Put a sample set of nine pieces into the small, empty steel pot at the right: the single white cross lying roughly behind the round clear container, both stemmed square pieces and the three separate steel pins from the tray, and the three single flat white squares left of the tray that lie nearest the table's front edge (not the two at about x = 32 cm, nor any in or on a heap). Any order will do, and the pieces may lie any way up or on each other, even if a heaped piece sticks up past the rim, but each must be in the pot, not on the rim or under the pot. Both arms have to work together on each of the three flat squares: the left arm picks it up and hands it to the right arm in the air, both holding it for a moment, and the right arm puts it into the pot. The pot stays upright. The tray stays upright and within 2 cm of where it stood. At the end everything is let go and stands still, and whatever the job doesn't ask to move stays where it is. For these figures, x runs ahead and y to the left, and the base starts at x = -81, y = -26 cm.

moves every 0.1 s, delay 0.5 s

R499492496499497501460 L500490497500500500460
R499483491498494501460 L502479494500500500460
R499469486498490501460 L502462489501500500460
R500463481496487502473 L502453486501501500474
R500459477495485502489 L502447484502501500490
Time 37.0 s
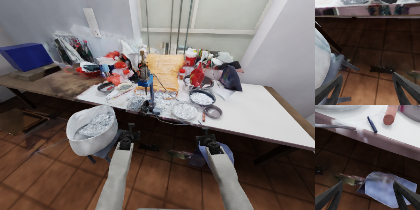C542 R593687356513563577598483497090e581652206 L448680366496559581599513495089e450653213 E500542

R501455477496484501500 L500446483
R499454477496483501500 L493448480500506500500
R499454477496483502500 L489450478499511499500
R500458479496485501500 L478461479498513501500
R501460481496487501500e591448509 L474468479497515501500e360452493
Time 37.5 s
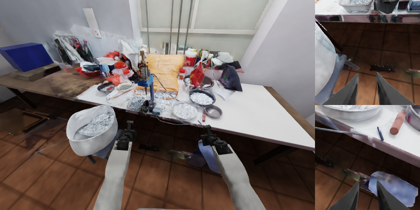C542 R589673350495568573598488517028e594649203 L448664360497560580599512495030e447652210 E500542

R501466486497490500500e589448512 L478474479496517500500e367451495
R499465483496487501500e589441514 L476474476495521500500e361438492
R497456478495484501500e585433515 L471471473494526499500e356419490
R499455481496486501500e574436514 L472472475495524500500e368418491
R500457483497487501500e566438514 L468472472494528499500e364402490
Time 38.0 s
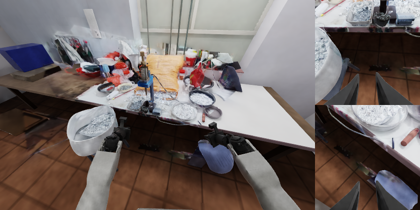C541 R586655345473571565590494544028e620639206 L442648357504559580599510487030e431649210 E500542

R499461483497487501500e558440513 L462470470493531499500e363386489
R499473487497490500500e545450511 L460470467493534498500e367375490
R500482492498494499500e534461509 L460470467492536498500e375371492
R502490497e523472507 L462471468493535498500e388374495
R502495501 L464472470493534498500e400378497
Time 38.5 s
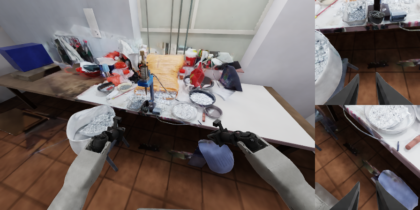C542 R585645335464573558584499554028e640624203 L438644349517562577596508472030e405638205 E500542

L467474472493532498500e413386500
Re511484503 L472475475493530499500e427397503
Re515478505 L477478478494527499500e440411505
R503498501 L481481482495523499500e453425506
R504496504 L485486485496519500500e466441506
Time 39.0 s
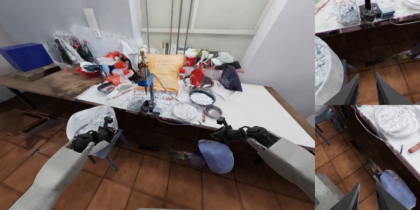C542 R585638332459575552579500561028e654607206 L429640344532563570589506454030e382619202 E500542

R498501500e511482505 L488492488496514501500e477458505
R497504497e515475506 L490498492497509501500e487476503
R502502498 L496502496499504500500
R506495506503501499500 L499504497
Re505491503 L500504499
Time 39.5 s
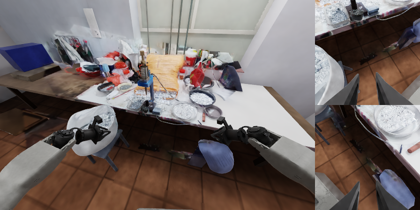C542 R585636333460575553579499561028e658602208 L422633338551565556574501432030e366599202 E500542

R498506497e505491502 L501503500
R499505497 L501502500
R502499501 L501502500
R501499502 L501502500
hold
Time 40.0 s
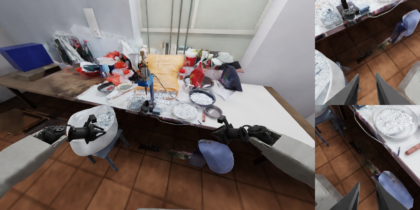C542 R585636333459573554579499561028e660597209 L419632336554567550568500427030e361589203 E500542

R499502500
R499502499
R500502499
hold
R500502499
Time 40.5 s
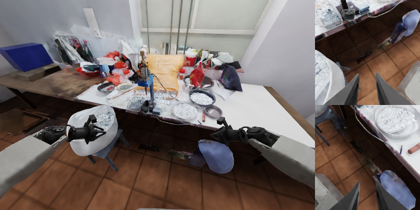C542 R585637332459574553579500561028e661596209 L419632337554567551568500427030e361589203 E500542

R499502499
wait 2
B505501500
B510502500
B515503500
B518503500
B519504500
B519504500
B519505500
B519505500
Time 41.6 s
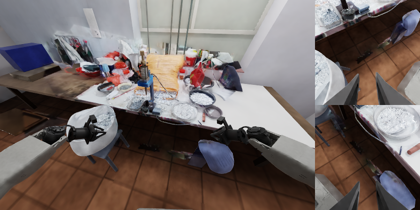C542 R584637333459574553579500561028e661595210 L419632337554567551568500427030e361589204 E500542

B519505500
B519505500
B520505500
B520504500
B520504500
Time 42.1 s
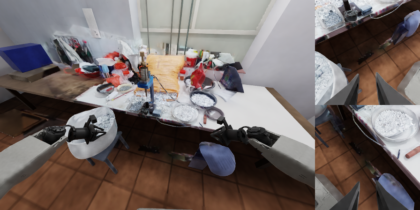C543 R583640334458574552578500563028e662597213 L417634336553567552569500428030e362592202 E500542

B519504500
B519505500
B519505500
B519505500
B520505500
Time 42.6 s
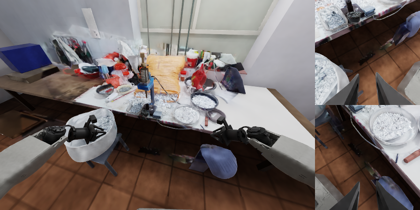C543 R579640332457574552577500563028e660598211 L414634331553567552570500429030e360592197 E500542

B520505500
B520505500
B519505500
B519504500
B519504501
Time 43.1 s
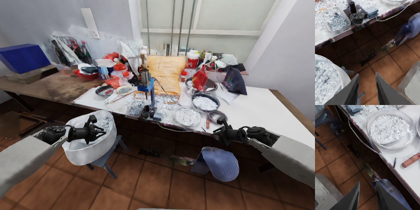C542 R584637336458574552578500563028e664595215 L419632337553567552570500428030e364589202 E500542

B519504500
B519505500
B519505500
B519505500
B520505500
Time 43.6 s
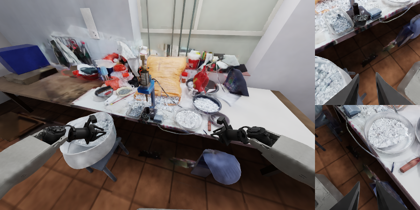C542 R584642338458574552578500562028e662600216 L418637340554567551569500428030e362594206 E500542

B520505500
B520505501
B520504501
B519504500
B519504500
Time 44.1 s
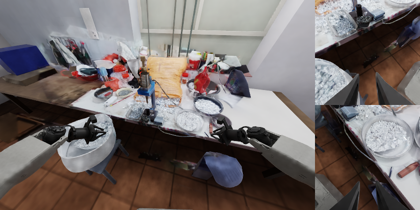C542 R582637336458574552578500563028e662595215 L417632337553567552570500428030e362589202 E500542

B519505500
B519505500
B520505500
B520505500
B520505500
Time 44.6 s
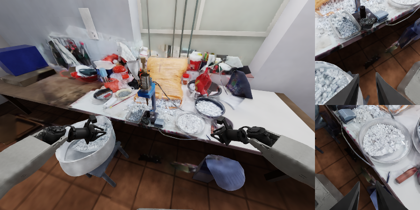C542 R586637336459574553579500562028e664595213 L421632339554567551568500427030e364589206 E500542

B519505500
B519504500
B519504500
B519504500
B519505500
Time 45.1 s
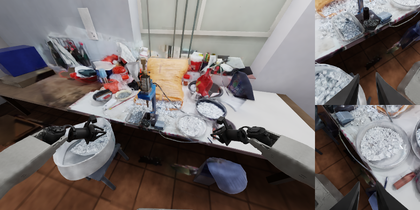C543 R584638335458574553579500562028e662596213 L419633338554567551569500427030e362590204 E500542

B519505500
B520505500
B520505500
B520505500
B519505500
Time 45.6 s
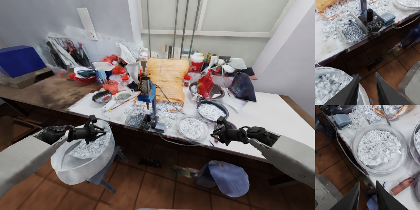C542 R584638336458574552578500562028e663596215 L418633338554567551569500428030e363590204 E500542

B519504500
B519504501
B519504500
B519505500
B520505500
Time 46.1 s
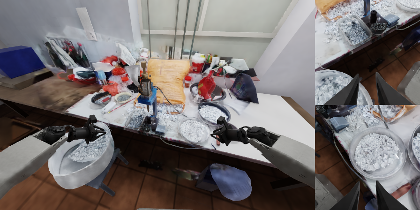C542 R582639335458574552578500562028e661597213 L417634337554567551569500428030e361592203 E500542

B520505500
B520505500
B520505500
B519505500
B519504500
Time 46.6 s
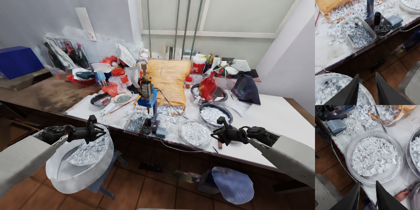C542 R583639333459574553579500562028e661597211 L418634337554567551568500427030e361591203 E500542

B519504500
B519504501
B519505500
B519505500
B519505500
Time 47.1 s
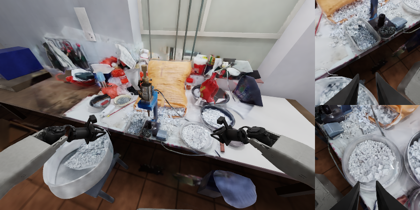C542 R585639336458574553578500562028e663597214 L420634339554567551569500427030e363591205 E500542

B520505500
B520505500
B520505500
B520504500
B519504500
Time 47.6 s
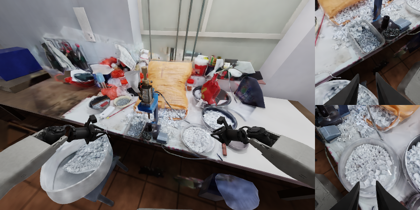C543 R584643339458574552578500563028e663601218 L418638341553567552569500428030e363595207 E500542

B519504500
B519505500
B519505501
B519505500
B519505500
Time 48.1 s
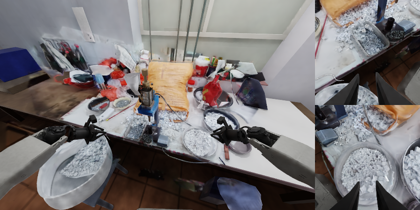C543 R580639334458574552578500562028e659596213 L415633336554567551569500428030e359591202 E500542

B519505500
B520505500
B520504500
B520504500
B520504500
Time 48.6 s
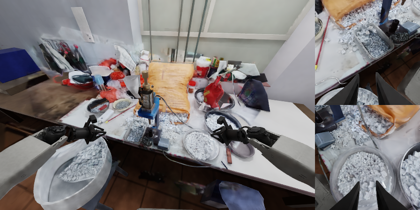C543 R583640335458574553579500562028e661598213 L418635338554567551569500427030e361592204 E500542

B519505500
B519505500
B519505500
B519505500
B519505501
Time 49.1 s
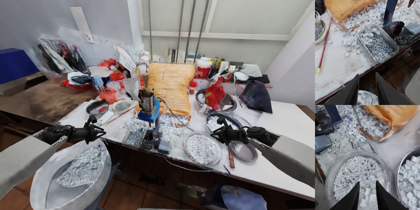C543 R582633335458574553578500562028e660591213 L417628338554567551569500427030e360585204 E500542

B515504500
B510503500
B505502500
hold
hold
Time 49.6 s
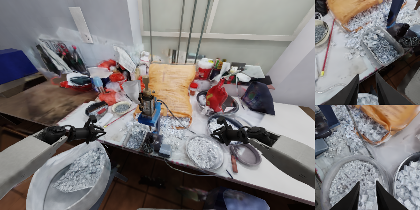C543 R585640335458574552578500563028e664598214 L419634336553567552570500428030e365592202 E500542

hold
R495505503497499497500 L501506505498497501500
R489508505494498495500 L501510511496494502500
R481509511491497491500e491508541 L502516518493490503500
R476509517490497489500e502473567 L501515526492486505500
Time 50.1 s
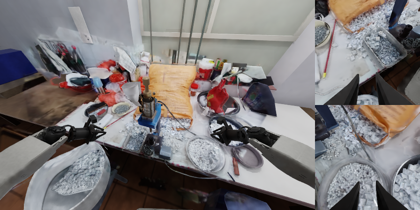C543 R583638333458574552578500562028e661596213 L417632335554567551569500428030e362590202 E500542

R472513519487496484500e507439593 L502517532491484506500
R468520521482495479500e502413620 L503522536489481507500e514529543
R462525524478494474500e491392646 L504527541487478507500e522539550
R457531526473492469500e475371671 L506533544485476508500e516524562
R455537529469491464500e460359687 L507538548483474509500e512510573
R452543532470492463500e448359693 L508542551482472511500e515499582
